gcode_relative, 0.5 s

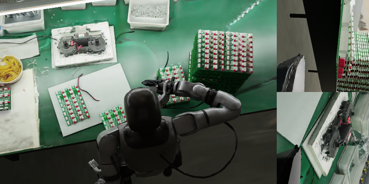R 222 -43 172, 39 80 -46, 22 41 89, 49. L 7 134 2, 90 -41 -11, 10 -4 99, 48. Camera -271 75 1504, 33 -6 -94, -17 -99 0

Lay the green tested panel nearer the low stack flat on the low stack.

T1 G91 G1 X0.0 Y0.0 Z0.0 A0.0 B0.0 C0.0 S49.8
T2 G91 G1 X14.8 Y-7.7 Z2.3 A0.0 B-0.3 C0.0 S0.0
